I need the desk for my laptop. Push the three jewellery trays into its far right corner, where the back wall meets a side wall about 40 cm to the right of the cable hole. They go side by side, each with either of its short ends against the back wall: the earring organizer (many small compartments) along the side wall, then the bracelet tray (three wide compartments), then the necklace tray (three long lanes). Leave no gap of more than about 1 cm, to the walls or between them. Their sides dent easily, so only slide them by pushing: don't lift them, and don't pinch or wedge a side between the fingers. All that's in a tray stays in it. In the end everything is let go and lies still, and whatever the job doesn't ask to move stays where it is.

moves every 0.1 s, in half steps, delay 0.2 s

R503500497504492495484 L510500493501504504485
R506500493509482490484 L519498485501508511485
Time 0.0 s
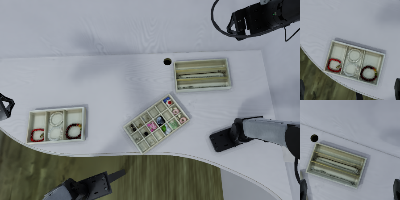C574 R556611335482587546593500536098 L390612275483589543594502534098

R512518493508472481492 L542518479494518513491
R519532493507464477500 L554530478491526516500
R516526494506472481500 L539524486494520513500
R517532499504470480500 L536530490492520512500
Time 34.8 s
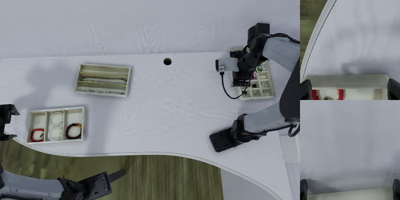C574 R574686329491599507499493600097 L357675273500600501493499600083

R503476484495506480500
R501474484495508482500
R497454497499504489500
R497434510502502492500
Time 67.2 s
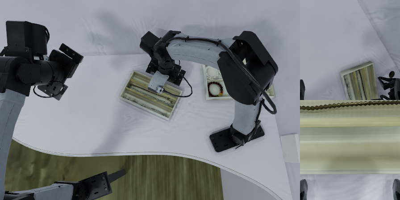C574 R503685324500600501410499543097 L430630308502590543555463575098

R478494454501528504500
R478498454501520504500
R476498460501514504500
R482498476501506504500
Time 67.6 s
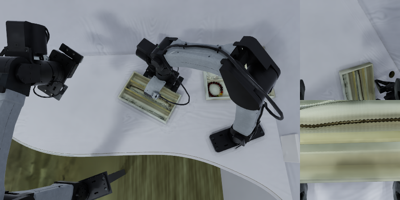C574 R501684317500600502414499551097 L430630308502590543555463575098

R487498486499500504500
R502492499498498501500
R513484504497498497500
R519460506495502496500
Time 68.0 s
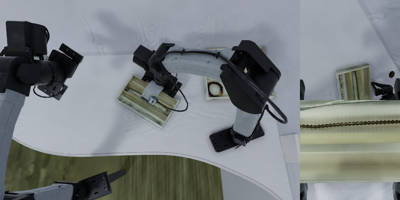C574 R500684314500600502415499553097 L430630308502590543555463575098

R519436508495504496500
R486434492498506499500
R458444467498508499500
R461470462498508499500
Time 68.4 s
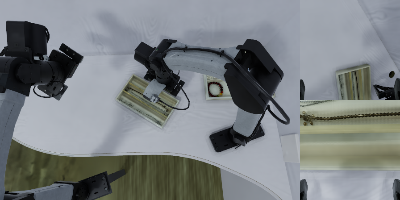C574 R502677315502600500416502555097 L430630308502590543555463575098

R455482447497506497500
R454488445497506497500
R442484443497506497500
R434492439
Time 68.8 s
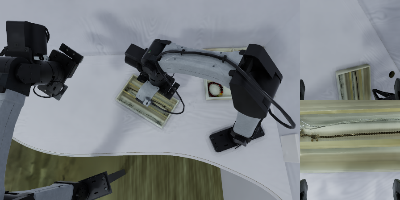C574 R495672308502600501417501555097 L430630308502590543555463575098

R437500438497506497500
R439504436497506497500
R436508435
R431512436498504499500
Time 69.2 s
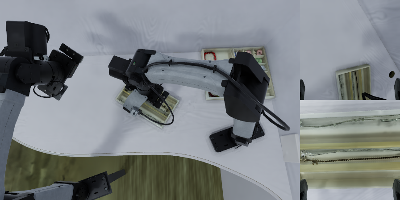C574 R485669298501600501416500555097 L430630308502590543555463575098

R436516442498502499500
R456518458
R461518468498502499500
R462518474
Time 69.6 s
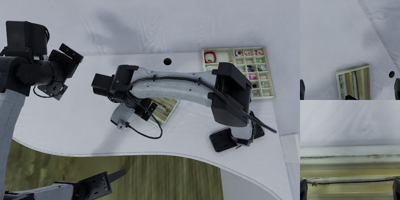C574 R475669288501600502416500553097 L430630308502590543555463575098

R458518473499500502500
R460518474
R471518479498498501500
R476522491
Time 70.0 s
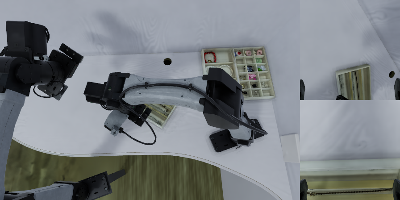C574 R471670284500600502415499553097 L430630308502590543555463575098

R483526495
R482532497498498499500
R482536497
R483540495
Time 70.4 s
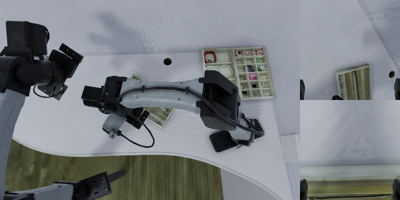C574 R470671284500600502415499553097 L430630308502590543555463575098

R485538496
R487534496
R489530495
R489528495
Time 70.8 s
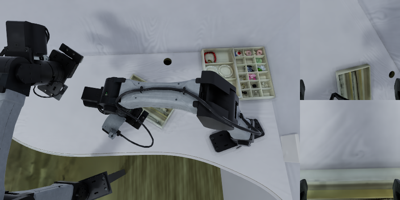C574 R469673284500600502415499553097 L430630308502590543555463575098

R491526495
R491526495
R491526495
R493522494
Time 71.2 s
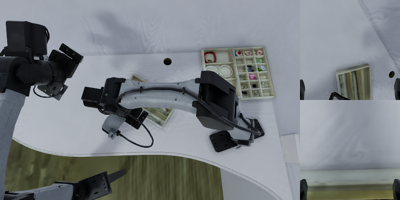C574 R469674284499600502415498553097 L430630308502590543555463575098

R495512494
R497502497
hold
hold
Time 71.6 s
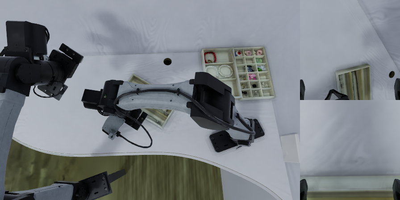C574 R468677283500600502415499553097 L430630308502590543555463575098

hold
hold
hold
R494516507499500502500
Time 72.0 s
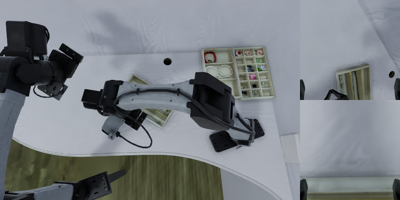C574 R468677283500600501415500553097 L430630308502590543555463575098

R488532513501500504500
R491544510
R494550507
R499534510
R500514515501498504500
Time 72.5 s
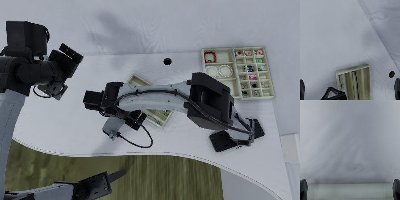C574 R468682283500600501414499552097 L430630308502590543555463575098

R505498524
R509488532
R512484543503508505500
R511480549502514507500
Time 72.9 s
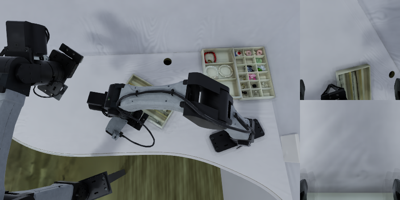C574 R469685285500600501414500551097 L430630308502590543555463575098

R514476560502522507500
R517472572504530509500
R525472584504538507500
R533472589504542507500
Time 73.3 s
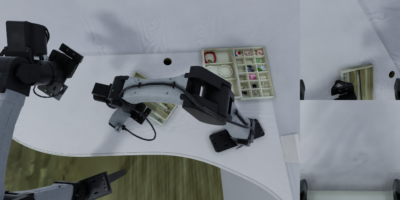C574 R472686293501600500418501558097 L430630308502590543555463575098

R523474565504532507500
R525474564507532506500
R528474567507534506500
R524474555507528506500
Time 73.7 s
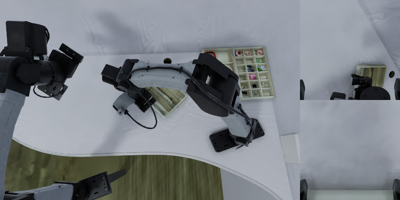C574 R477686304500600500430500571097 L430630308502590543555463575098

R533474566508534509500
R540474570510536509500
R552474573512542510500
R557474575512546510500
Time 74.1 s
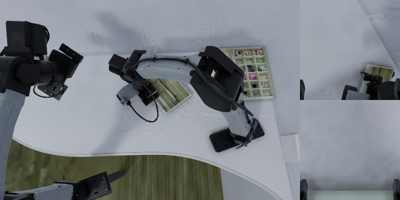C574 R482686312499600500441500580097 L430630308502590543555463575098

R563474562512544508500
R564476552513542506500
R562478537511530505500
R556478529510520503500
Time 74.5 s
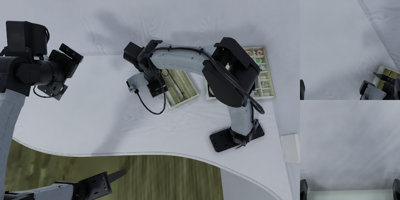C574 R493686320498600502459497591097 L430630308502590543555463575098

R549478525510512503500
R545480524510508503500
R540484526510512503500
R539488530508516500500
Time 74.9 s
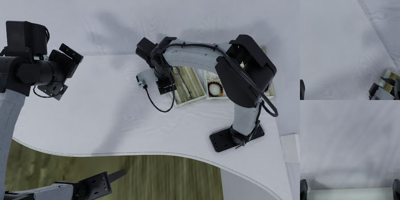C574 R502686322497600503466497594097 L430630308502590543555463575098

R545496538508524494500
R552502544507532490500
R557504546506536487500
R562506545504536485500
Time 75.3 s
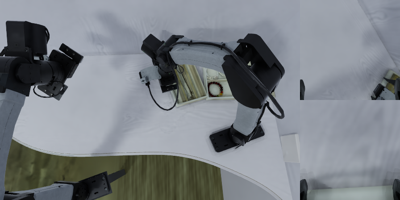C574 R503685325492600503474495596097 L430630308502590543555463575098

R562502545504534485500
R560496545506532485500
R560492538506526485500
R558488531506520487500
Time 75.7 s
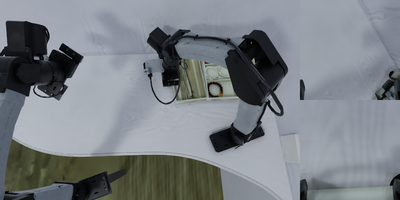C574 R507685331492600505490494599097 L430630308502590543555463575098

R554494516503514484500
R554500507501512482500
R533492501500508479500
R510486495497508476500
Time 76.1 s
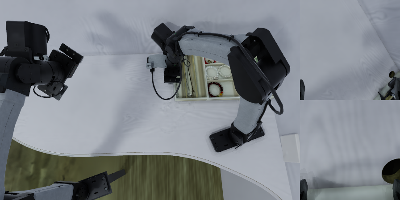C574 R509685333492600505497494600097 L430630308502590543555463575098

R506450493498506477500
R504420493499508483500
R496406472499508489500
R491406454498510493500
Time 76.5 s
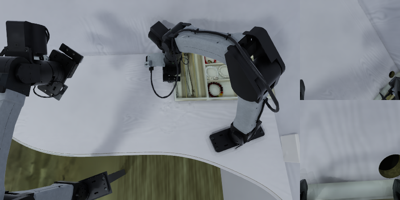C574 R508680333499600504498496600097 L430630308502590543555463575098

R481400428497510495500
R477392414497510495500
R471390414497510497500
R471394414495510496500
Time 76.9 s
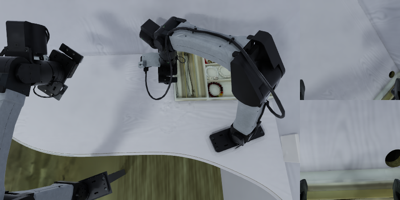C574 R504669324502600501498499600097 L430630308502590543555463575098

R470406423495508496500
R471414429497508497500
R475434449500504500500
R478452469501504502500
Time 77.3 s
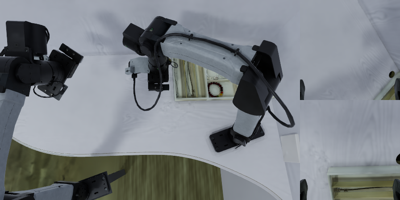C574 R495655312502600500498500600097 L430630308502590543555463575098

R492474485
R497484497
R500490500
R498492499
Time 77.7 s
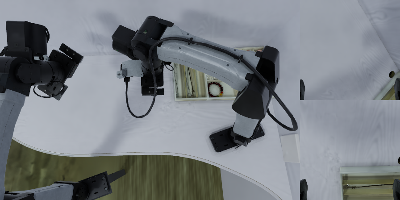C574 R492650308501600500497500600097 L430630308502590543555463575098

R498490501
R498490501
R498492501
R499496502
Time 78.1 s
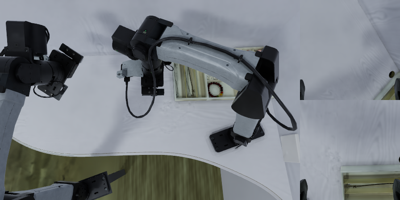C574 R492650308501600500499500600097 L430630308502590543555463575098

hold
hold
hold
hold
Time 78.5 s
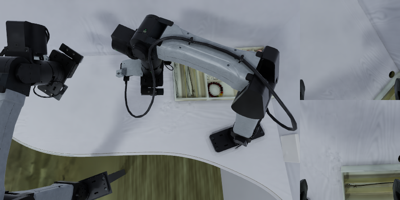C574 R492649308501600500499500600097 L430630308502590543555463575098

hold
hold
hold
hold
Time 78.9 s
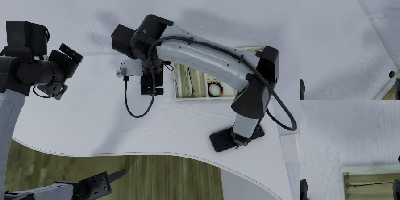C574 R492649308501600500499500600097 L430630308502590543555463575098

hold
hold
hold
hold
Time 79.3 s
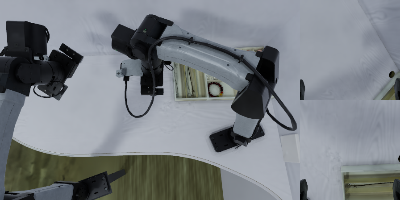C574 R492649308501600500499500600097 L430630308502590543555463575098

hold
hold
hold
hold
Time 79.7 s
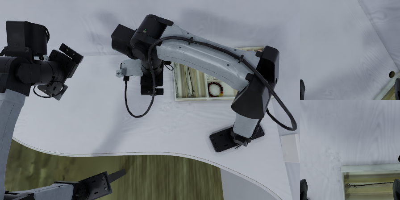C574 R492649308501600500499500600097 L430630308502590543555463575098

done
